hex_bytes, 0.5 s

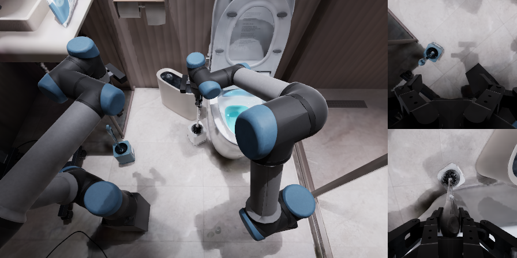R 30 873 666, 9 100 2, 12 -3 99, 25. L -326 684 494, -3 100 -2, 74 1 -67, 85. Camera 1291, 0 86 50, 100 0 0

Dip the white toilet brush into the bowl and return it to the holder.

7D58125F7800800800FF6800800800800800800002
